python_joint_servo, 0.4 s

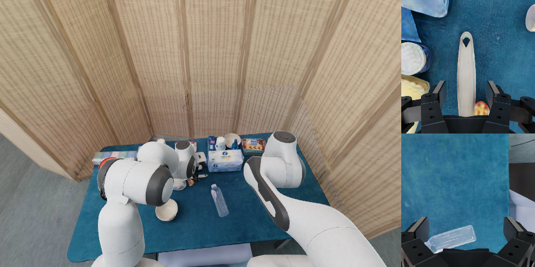R joints -1 -39 0 -155 1 113 45, 325 -248 288, -3 2 -100, -100 2 3, 85. L joints -10 23 -9 -130 -11 158 22, 519 59 45, 4 -15 -99, -97 -26 0, 47. Camera -79 4 1099, 67 2 -74, 0 -100 -3
right.servo_j([-0.010, -0.688, -0.002, -2.699, 0.018, 1.979, 0.786])
right.gripper.move(0.085)
left.servo_j([-0.167, 0.402, -0.159, -2.275, -0.191, 2.750, 0.387])
left.gripper.move(0.047)

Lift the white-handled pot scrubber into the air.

left.gripper.move(0.000)
